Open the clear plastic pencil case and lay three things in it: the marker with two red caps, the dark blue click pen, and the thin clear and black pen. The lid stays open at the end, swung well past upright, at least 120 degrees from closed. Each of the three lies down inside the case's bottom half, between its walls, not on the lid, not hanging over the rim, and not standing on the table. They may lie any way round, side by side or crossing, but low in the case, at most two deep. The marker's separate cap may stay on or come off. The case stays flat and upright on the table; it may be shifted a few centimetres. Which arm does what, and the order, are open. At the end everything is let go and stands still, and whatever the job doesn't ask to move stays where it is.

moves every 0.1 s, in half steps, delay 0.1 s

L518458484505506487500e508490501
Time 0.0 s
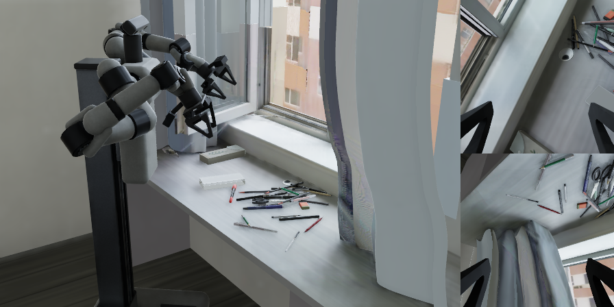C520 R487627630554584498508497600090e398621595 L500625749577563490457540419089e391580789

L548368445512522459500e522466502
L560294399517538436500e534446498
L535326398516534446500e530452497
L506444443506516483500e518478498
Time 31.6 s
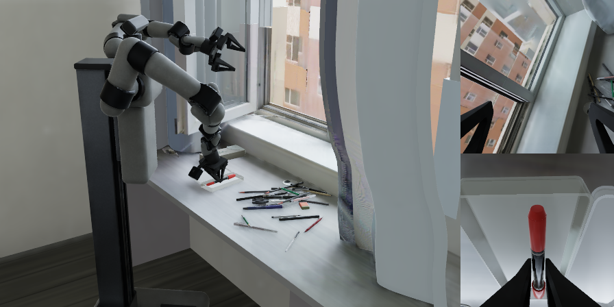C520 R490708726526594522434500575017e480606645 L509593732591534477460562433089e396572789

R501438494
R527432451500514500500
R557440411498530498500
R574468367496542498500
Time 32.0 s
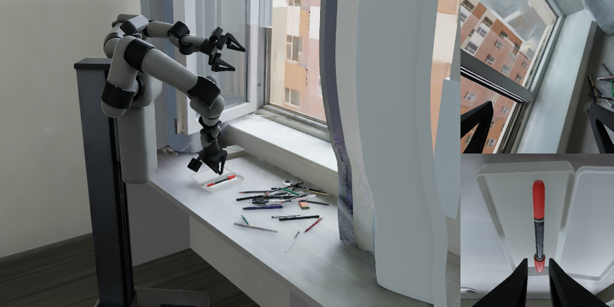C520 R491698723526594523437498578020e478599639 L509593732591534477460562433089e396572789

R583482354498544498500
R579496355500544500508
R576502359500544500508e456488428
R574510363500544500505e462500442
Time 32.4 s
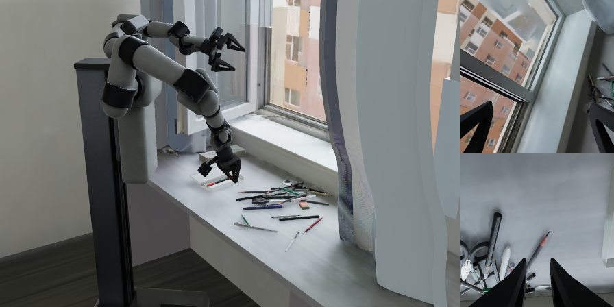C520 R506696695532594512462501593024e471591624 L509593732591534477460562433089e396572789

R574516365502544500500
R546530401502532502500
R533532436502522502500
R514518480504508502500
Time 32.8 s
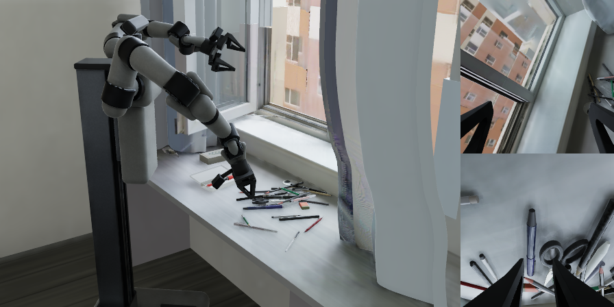C520 R519700670535594502487502599027e466592616 L509593732591534477460562433089e396572789

R502504500
R501498506
R503498506
R503498506
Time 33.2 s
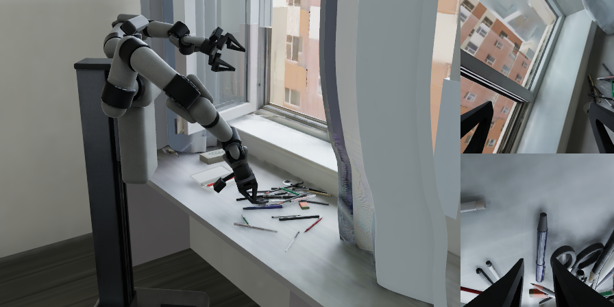C520 R520702669534594502489502599027e466593616 L509593732591534477460562433089e396572789

R501496506
R500498504
hold
hold
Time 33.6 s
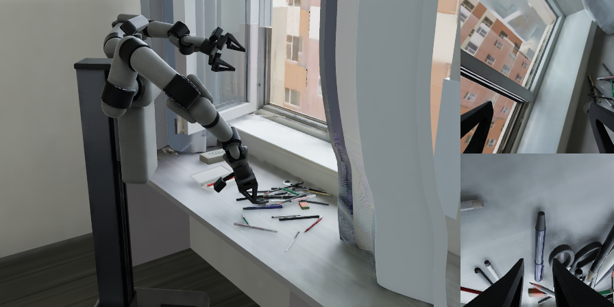C520 R520702669534594503489501599027e466594616 L509593732591534477460562433089e396572789

R504514502500504500492
R506530501500506500492
R502540500500504500495
R498540500
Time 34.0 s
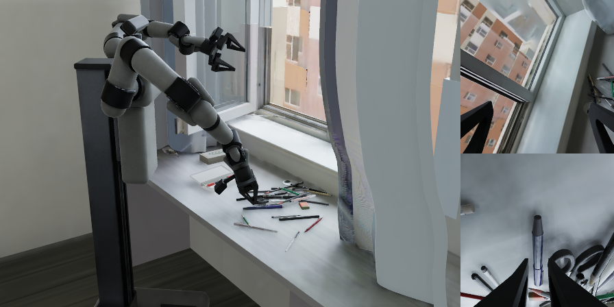C520 R521705670534594503492499600018e466596616 L509593732591534477460562433089e396572789

R500528500
R498520500
R500510500498498500492
R500506500498498500492
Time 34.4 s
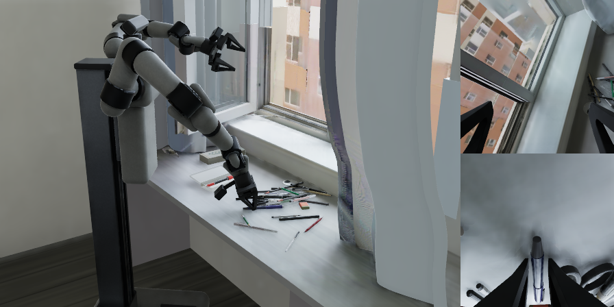C520 R521710670534594503493499600017e467600617 L509593732591534477460562433089e396572789

R498506500498498500489
R498506496498500500491
R498504496498500500492
R500504496498500500495
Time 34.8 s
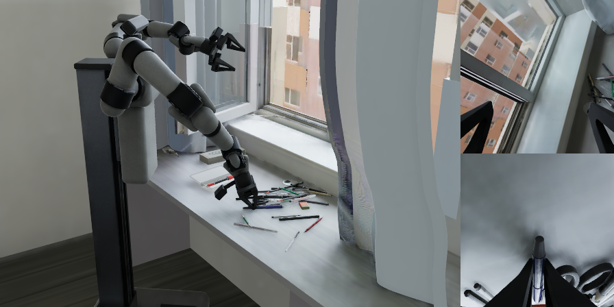C520 R521710670534594503492499600010e467600617 L509593732591534477460562433089e396572789

R500504496498500500495
R477502492
R457500489
R448484487
R458472482
R476440505496494498491
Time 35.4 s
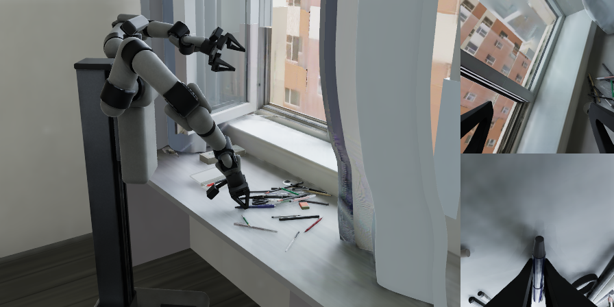C520 R513709671533594505491498600010e465597615 L509593732591534477460562433089e396572789

R483420526496486498491
R466438574498470498491
R449466606498456498491
R431490630496446500491
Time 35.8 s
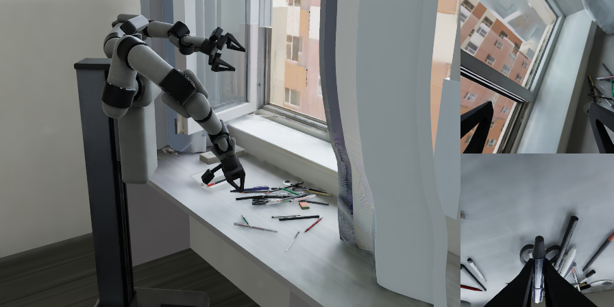C520 R508696680534593509478498598010e464590616 L509593732591534477460562433089e396572789

R426498637496446502491
R436506632498448498491
R439514625498450498491
R451526592496464500491
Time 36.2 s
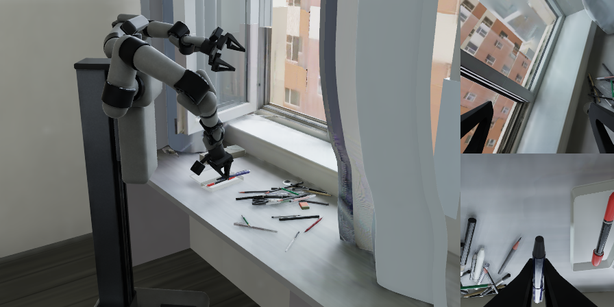C520 R495696707529594521445498583010e473593627 L509593732591534477460562433089e396572789

R468534560496476500491e523546544
R488524521496490498492e508530517
R494512503
hold
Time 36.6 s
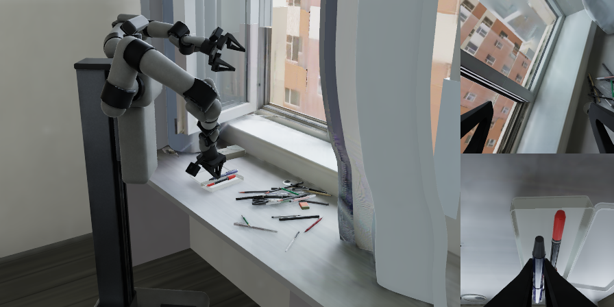C520 R488701718524594524434498575010e477601635 L509593732591534477460562433089e396572789

R504500498
R504500498
R504500498
hold
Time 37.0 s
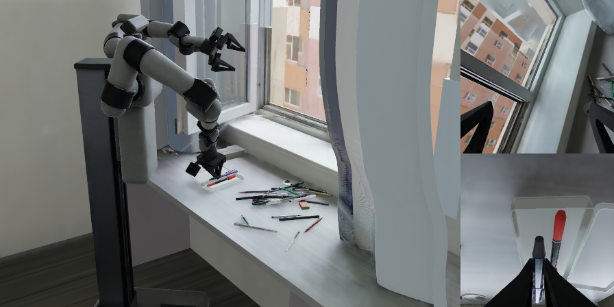C520 R488701718524594523434499575010e477601635 L509593732591534477460562433089e396572789

hold
hold
R506516501500498500492
R510534503500496500492
R504542502
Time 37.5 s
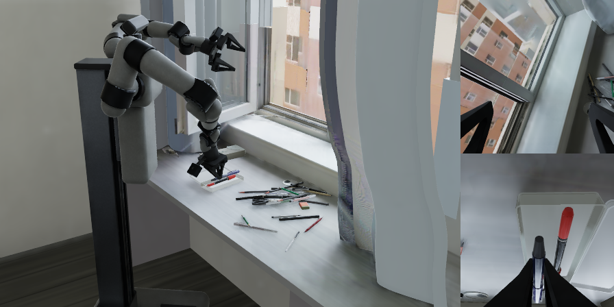C520 R491702717527594522434501575010e477601636 L509593732591534477460562433089e396572789

R487540505
R482526504
R488510503
R492502505502498502514
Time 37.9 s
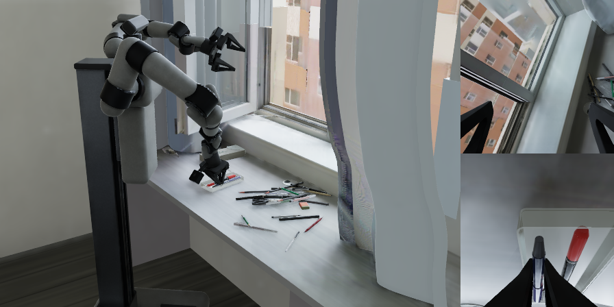C520 R491708718526594522433501574010e478605637 L509593732591534477460562433089e396572789

R494502503502498502509
R496472498502500504507
R499442492500504504500
R509436473503524512500
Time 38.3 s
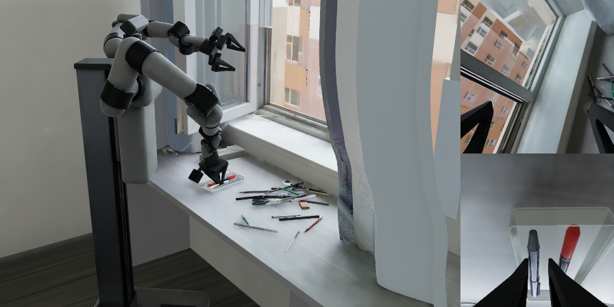C520 R490706718525594523432500574018e477604636 L509593732591534477460562433089e396572789

R528448459506542515500
R529476435505556524500
R531488430507564527500
R533490436509566527500
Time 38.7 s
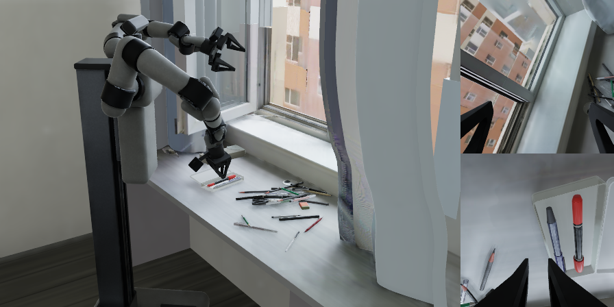C520 R494697710518596521457489590018e474598627 L509593732591534477460562433089e396572789

R527496435509564529500
R525496433509564529500
R529494433509566529500
R529496433509566529500
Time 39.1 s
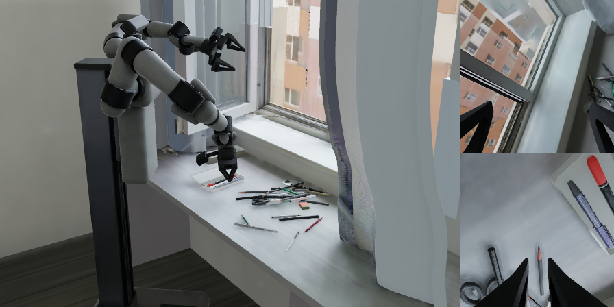C520 R500695698508597521503478598018e468598618 L509593732591534477460562433089e396572789

R529498433509566529500
R529500431507566529505
R529498431507564531505
R529498433509564531500
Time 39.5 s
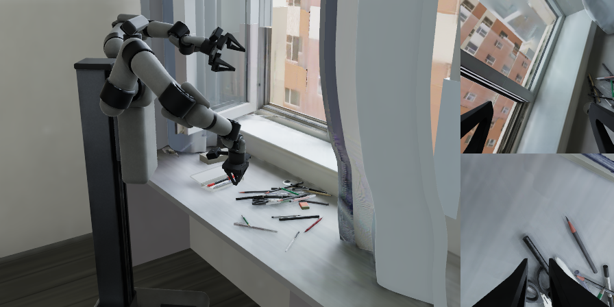C520 R506693686499596526549477584021e462598610 L509593732591534477460562433089e396572789

R529498431509566529500
R525502431507564529500
R525502433509564531500
R527502435509564531500
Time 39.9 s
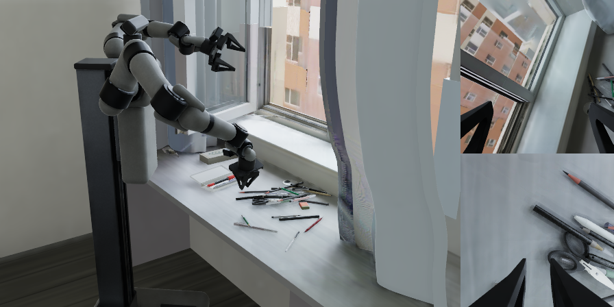C520 R512692674493593535584486553022e458599606 L509593732591534477460562433089e396572789

R525504433509564529500
R535506414510552519500
R547506394511540509500
R558512369512540503500
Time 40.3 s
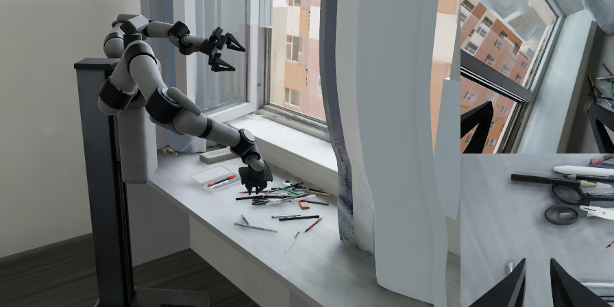C520 R520692659495590544599498516022e455600603 L509593732591534477460562433089e396572789

R558518365516540502500e482534484
R556524365516540502500e491544491
R552530368516538502500
R549530378516536502500
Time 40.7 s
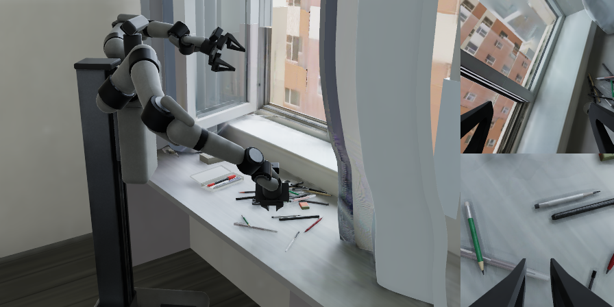C520 R535694631509585552599497488022e453606601 L509593732591534477460562433089e396572789

R555524390516536502500
R541528429516530500500
R526536457514524499500
R507532491508510501500
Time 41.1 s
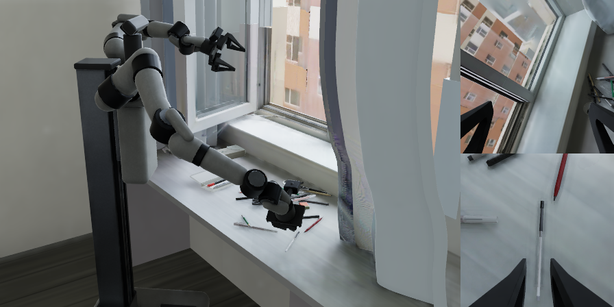C520 R545698609524580555593498463022e457615604 L509593732591534477460562433089e396572789

R499518506
R499500508
hold
R502496502
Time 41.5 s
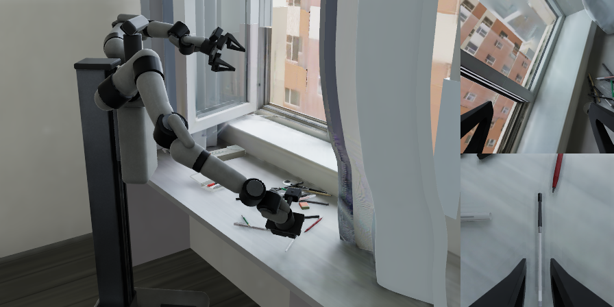C520 R545702609524579557592501460022e458618605 L509593732591534477460562433089e396572789

R502496500
hold
R510510517
R520522534
R520532538500502500500
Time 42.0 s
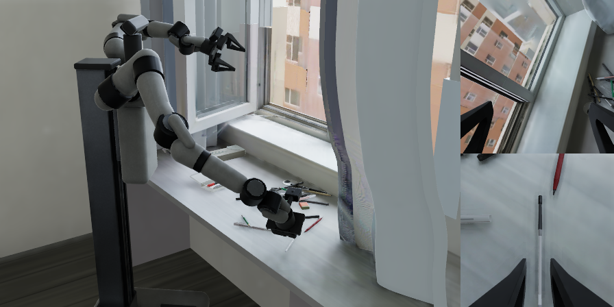C520 R546703610524579557592501461022e459619606 L509593732591534477460562433089e396572789

R515536529
R507532507
R498530500
R498522500
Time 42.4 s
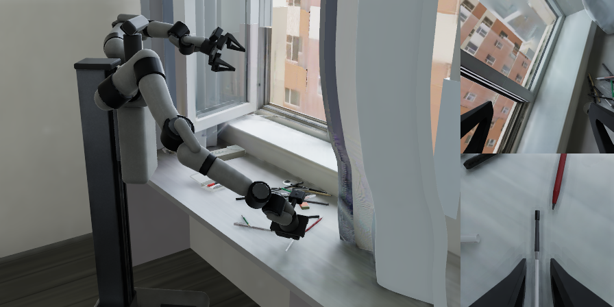C520 R549708615524579557592501460022e463622611 L509593732591534477460562433089e396572789

R502518502
R500514502502500498491
R496512504502500500491
R492512505500500502487
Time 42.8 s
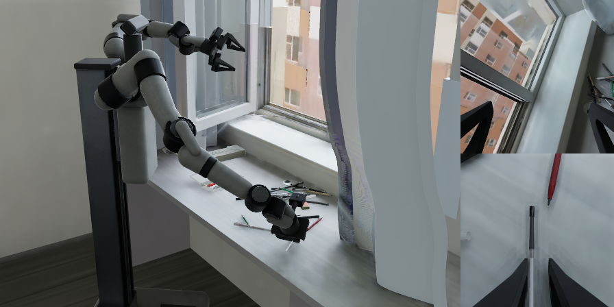C520 R550709614526578557591499460016e464624612 L509593732591534477460562433089e396572789

R494512503500500502490
R496510502500500502494
R492512503
R494510503
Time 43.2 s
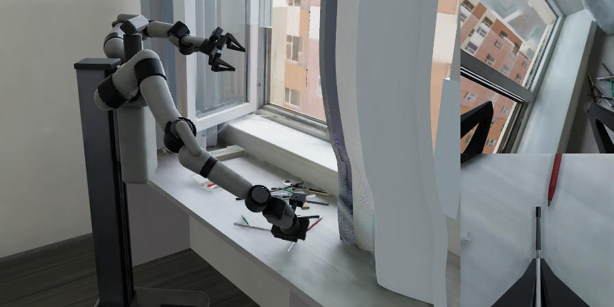C520 R550709614525578557592500460004e464624612 L509593732591534477460562433089e396572789

R496508502
R493478507
R491446513
R478430543498504498497
R472422561497508494497
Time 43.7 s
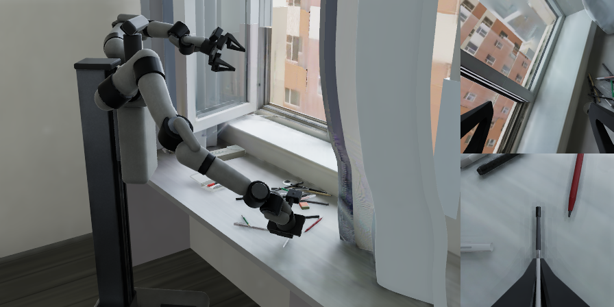C520 R546707620522578558592503461004e460619608 L509593732591534477460562433089e396572789

R456436595498506496497
R447456608498508496497
R440466621498508498497
R443466625500506498497
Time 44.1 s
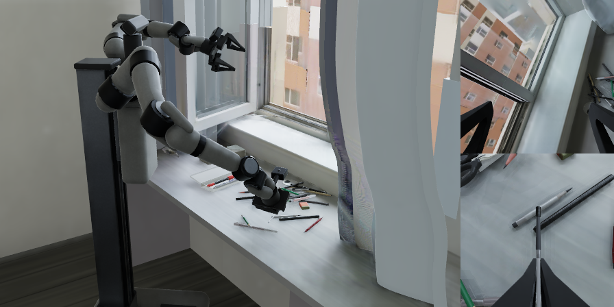C520 R535697642525578557590502457004e451608600 L509593732591534477460562433089e396572789

R447468624500506496497
R445472627498506496497
R440484631498510500497
R442488637500514498497
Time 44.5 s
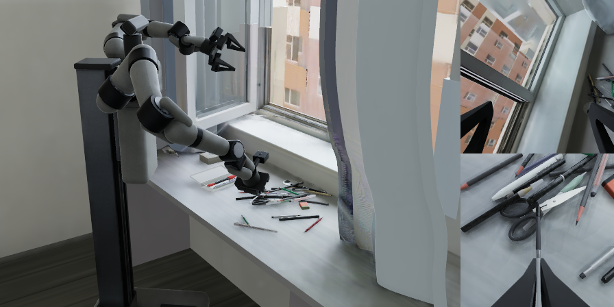C520 R523694668529579554588501453004e450606600 L509593732591534477460562433089e396572789

R441496643502516498497e527566527
R431508644502516502497e528592539
R427514647504518504497
R431510646504518502497
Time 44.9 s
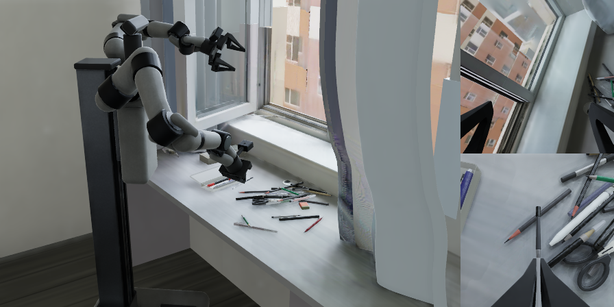C520 R511694694536579549581499442004e454621607 L509593732591534477460562433089e396572789

R429512644502516502497
R430520640502524502497e325780704
R430536620503528506497e345702691
R442536599505526510497e378624656
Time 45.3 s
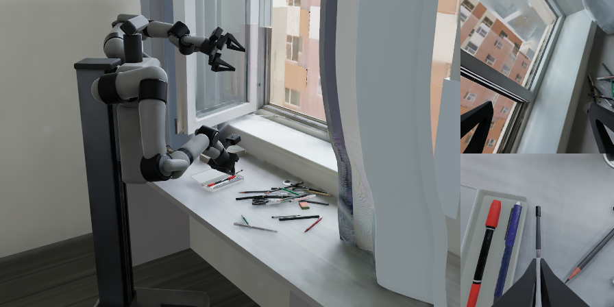C520 R501697717541578547578496438004e443654625 L509593732591534477460562433089e396572789

R473516553507514507497e440548581
R499502512
R504500496
R506500495
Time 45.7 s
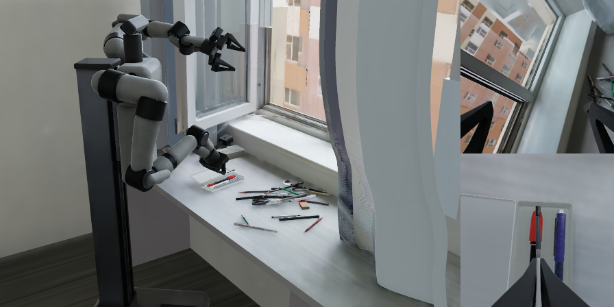C520 R494701728542579546573501431004e430667642 L509593732591534477460562433089e396572789

R506498495
R506498495
R504500496
R506498495
R504498498
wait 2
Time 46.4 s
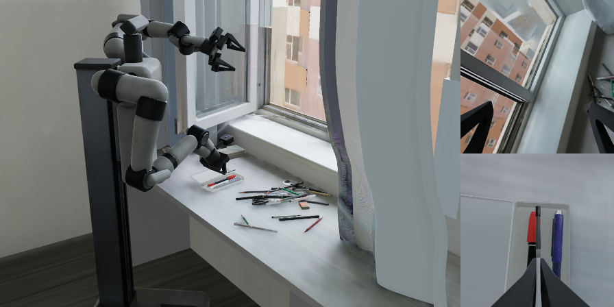C520 R495700728542579546573501431004e430667642 L509593732591534477460562433089e396572789

hold
R503518492
R506534483
R504544485
R499544494e474508505
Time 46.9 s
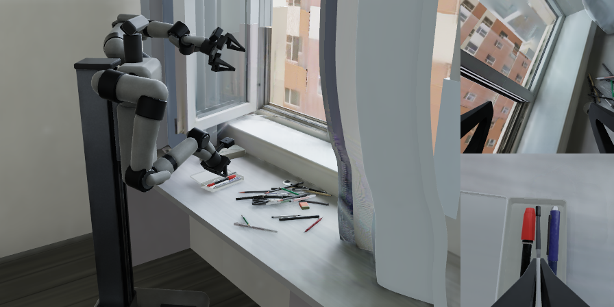C520 R496704726542578546573501431004e430667640 L509593732591534477460562433089e396572789

R498524502e475510513
R492512503
R490508503500498504514
R492506503500498502507
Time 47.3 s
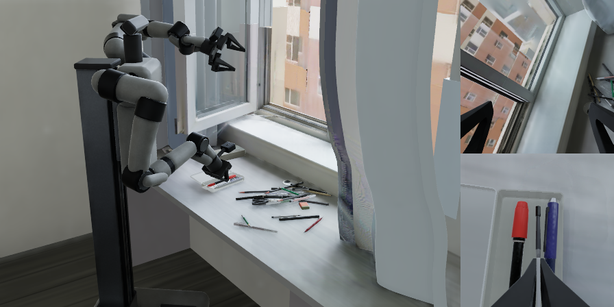C520 R497707725543578545573500431004e427668641 L509593732591534477460562433089e396572789

R494506503500500502505
R492506503
R496502502
hold
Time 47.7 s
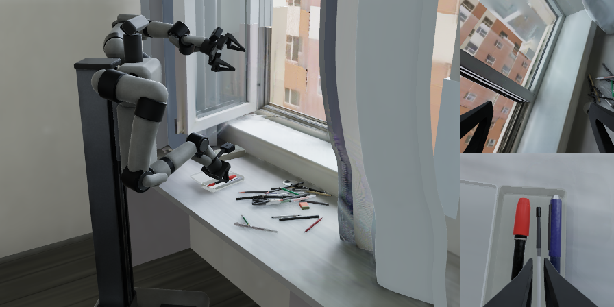C520 R496708725542578545573500432010e427668641 L509593732591534477460562433089e396572789

hold
R498468500
R498434498
R500396478
R495384456e488502499
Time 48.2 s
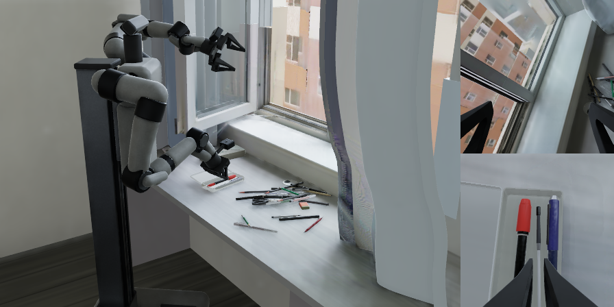C520 R495700724541579545573501432010e427668641 L509593732591534477460562433089e396572789

R491408451502500498540e485500494
R489436455500500500540
R489476473498500502537
R499488490500500500517
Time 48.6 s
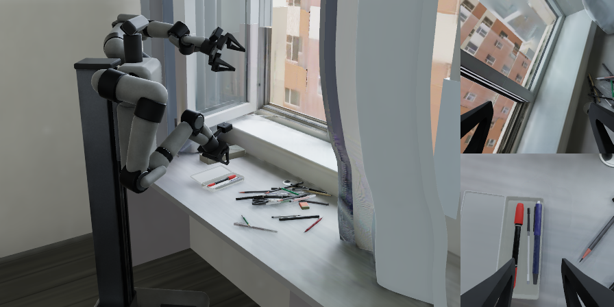C520 R494684715542579545573500432048e426668640 L509593732591534477460562433089e396572789

R500500500500500500507
hold
hold
hold
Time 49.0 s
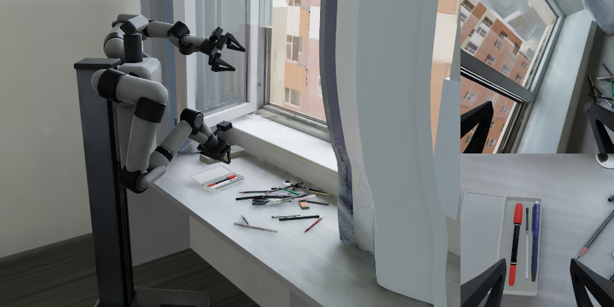C520 R494683715543578545573500431060e426668640 L509593732591534477460562433089e396572789

hold
hold
hold
hold
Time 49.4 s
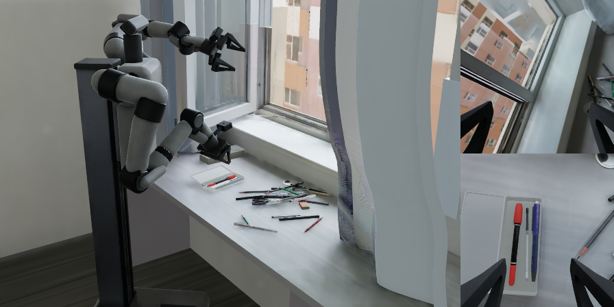C520 R494683715543578545573500431060e426668640 L509593732591534477460562433089e396572789

hold
hold
hold
hold
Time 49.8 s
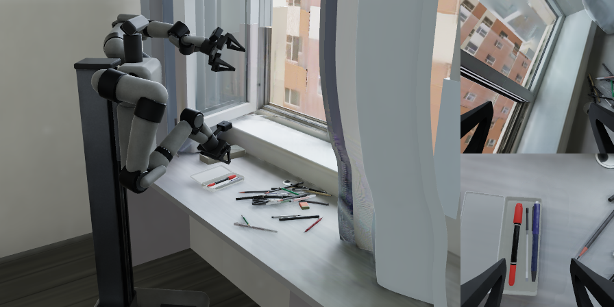C520 R494683715542578545573500431060e426668640 L509593732591534477460562433089e396572789

hold
hold
hold
hold
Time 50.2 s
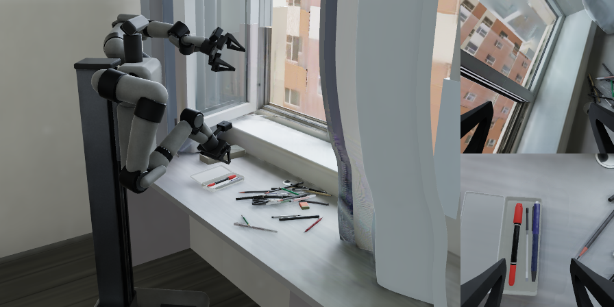C520 R494683715542578545573500431060e426668640 L509593732591534477460562433089e396572789

done
